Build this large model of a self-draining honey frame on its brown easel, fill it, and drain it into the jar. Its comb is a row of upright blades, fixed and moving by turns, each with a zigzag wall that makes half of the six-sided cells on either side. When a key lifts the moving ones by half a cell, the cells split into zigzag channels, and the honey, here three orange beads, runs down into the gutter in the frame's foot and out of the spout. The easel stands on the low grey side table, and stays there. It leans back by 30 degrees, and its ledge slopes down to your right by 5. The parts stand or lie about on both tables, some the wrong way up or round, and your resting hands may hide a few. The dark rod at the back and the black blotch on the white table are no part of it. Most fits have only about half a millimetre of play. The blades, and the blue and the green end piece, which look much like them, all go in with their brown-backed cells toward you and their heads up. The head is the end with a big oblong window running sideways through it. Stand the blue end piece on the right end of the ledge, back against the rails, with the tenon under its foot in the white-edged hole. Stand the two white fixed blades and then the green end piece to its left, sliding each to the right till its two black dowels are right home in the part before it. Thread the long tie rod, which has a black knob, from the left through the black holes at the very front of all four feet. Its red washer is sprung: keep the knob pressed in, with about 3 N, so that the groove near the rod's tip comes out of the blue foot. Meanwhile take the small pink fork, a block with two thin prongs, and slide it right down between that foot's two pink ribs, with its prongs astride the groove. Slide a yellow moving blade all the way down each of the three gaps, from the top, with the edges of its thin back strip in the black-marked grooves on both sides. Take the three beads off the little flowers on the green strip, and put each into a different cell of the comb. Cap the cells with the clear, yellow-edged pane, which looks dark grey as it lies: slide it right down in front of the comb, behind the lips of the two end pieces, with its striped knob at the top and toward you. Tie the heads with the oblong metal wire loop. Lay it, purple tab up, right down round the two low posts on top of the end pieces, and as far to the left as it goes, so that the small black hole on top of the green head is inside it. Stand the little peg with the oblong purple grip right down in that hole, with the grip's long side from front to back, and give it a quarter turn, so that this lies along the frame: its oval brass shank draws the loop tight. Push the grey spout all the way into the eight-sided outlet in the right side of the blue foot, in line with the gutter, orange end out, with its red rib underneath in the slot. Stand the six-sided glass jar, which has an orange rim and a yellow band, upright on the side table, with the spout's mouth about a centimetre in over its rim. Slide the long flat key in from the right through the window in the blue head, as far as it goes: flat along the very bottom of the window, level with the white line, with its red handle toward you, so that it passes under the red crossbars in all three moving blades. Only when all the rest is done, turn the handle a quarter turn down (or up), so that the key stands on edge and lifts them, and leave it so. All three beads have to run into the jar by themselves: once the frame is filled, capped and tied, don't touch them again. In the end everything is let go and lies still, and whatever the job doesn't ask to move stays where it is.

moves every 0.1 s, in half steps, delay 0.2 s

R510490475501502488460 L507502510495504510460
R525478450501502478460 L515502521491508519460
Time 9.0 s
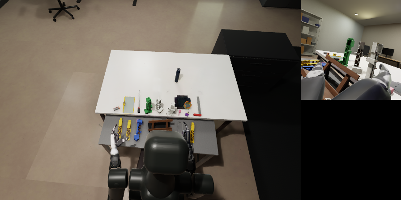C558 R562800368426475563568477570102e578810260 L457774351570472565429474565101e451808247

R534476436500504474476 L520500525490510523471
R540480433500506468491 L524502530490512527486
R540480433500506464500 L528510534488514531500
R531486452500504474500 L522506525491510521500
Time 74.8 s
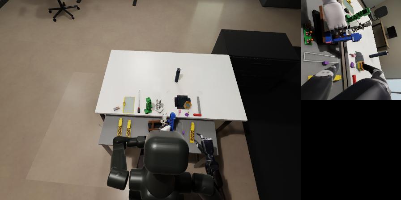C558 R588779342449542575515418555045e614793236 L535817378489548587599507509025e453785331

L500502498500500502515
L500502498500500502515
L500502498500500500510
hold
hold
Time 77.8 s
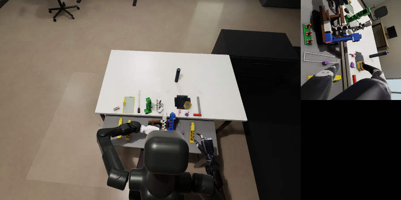C558 R588779342449542575515418555045e614793236 L524809369564550558571490430000e431765336

L504532504498508498500
L508530503500508498500
L508524501500506498500
L506520500498504498500
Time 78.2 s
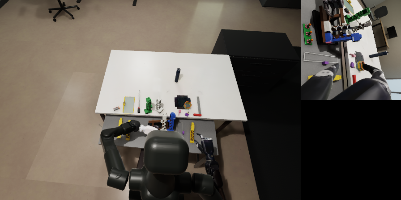C558 R588779342449542575515418555045e614793236 L524816369569550552565488425000e436768337

L506516500498506498500
L504516500
L506516500500504500500
L504516500500506498500
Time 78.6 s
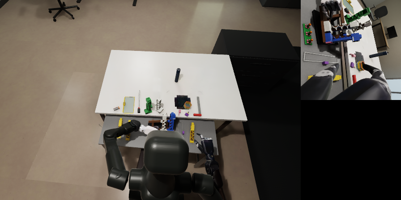C558 R588779342449542575515418555045e614793236 L525819370571550550563487424000e440771337

L504510500
L504504500
hold
hold
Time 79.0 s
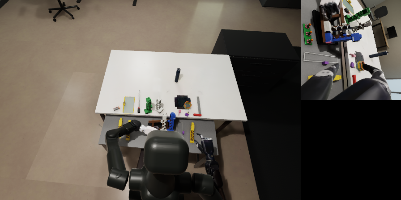C558 R588779342449542575515418555045e614793236 L525822370572550548561486422000e442772337

hold
L506498500
L510496503500498500500
L514496505
L514498505
L518498503
L514498503
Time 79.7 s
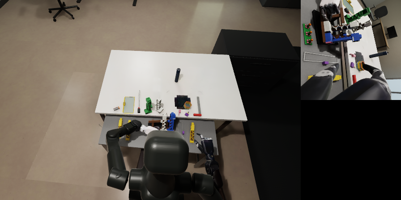C558 R588779342449542575515418555045e614793236 L527822369572550548561486422000e443772338

L512498505
L514500505
L514500505
L508498503
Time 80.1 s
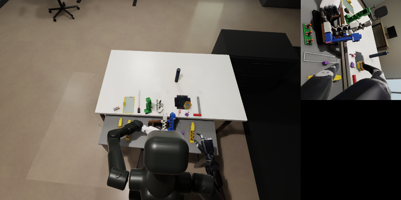C558 R588779342449542575515418555045e614793236 L529822370572550548561486422000e445773338

L504498504
L504498504
L504498504
L504498504
L504498504
L504498504
L502500502
L490488499
L476476498500496500500
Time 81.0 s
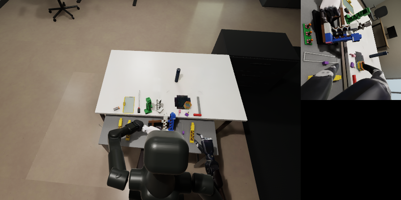C558 R588779342449542575515418555046e614793236 L530822370572550548561486422000e445772338

L480450507502486500540
L486430525504474502540
L496416530506468502534
L504416530508466501517
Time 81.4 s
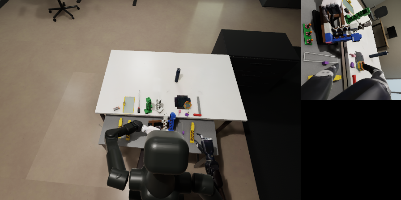C558 R588779342449542575515418555046e614793236 L527815372565551556570489430032e439769338

L502424530508466501508
L500428530508464501500
L502434530508464501500
L504438528506466502500
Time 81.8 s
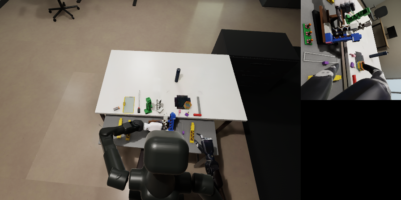C558 R588779342449542575515418555046e614793236 L529801379546548574587494450045e434763338

L508442528506466502500
L512444527508466501500
L516450525508466499500
L516454525506466500500
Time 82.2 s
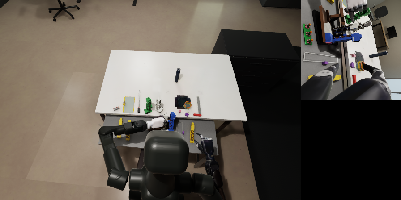C558 R588779342449542575515418555046e614793236 L528790387522545587597498476045e435761340

L516458525506466500500
L516458527508466499500
L516464529508466501500
L516468533508466501500
